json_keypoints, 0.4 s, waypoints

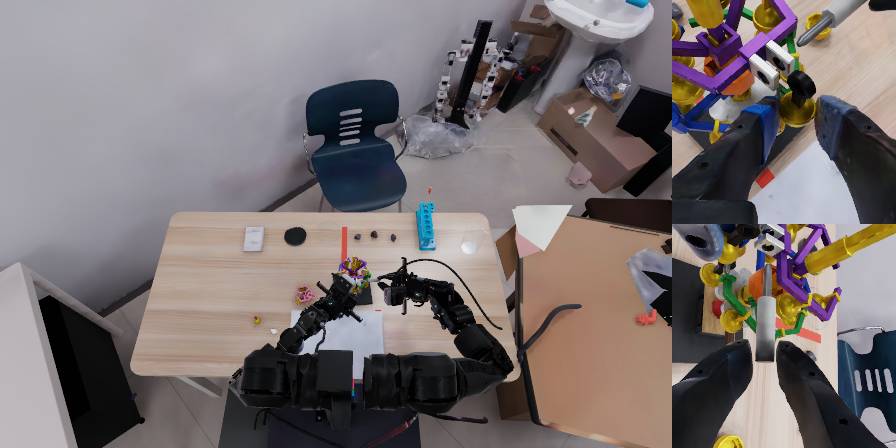R 327 -94 186, 41 78 -47, 72 4 69, 9. L 308 -24 160, 64 -57 -52, -66 -75 1, 19. Camera -139 9 1249, 53 2 -85, 1 -100 -2
{"right": {"points": [277.9, -187.3, 242.4, 316.9, -94.4, 175.6, 337.9, -93.3, 195.8]}, "left": {"points": [231.2, 44.2, 222.2, 295.2, -38.8, 160.4, 321.1, -9.3, 160.2]}}

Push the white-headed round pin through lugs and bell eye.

{"right": {"points": [277.9, -187.4, 242.4, 320.3, -94.3, 178.8, 334.7, -93.6, 192.6]}, "left": {"points": [238.0, 44.7, 222.6, 308.4, -31.0, 160.9, 321.6, -16.0, 160.8]}}
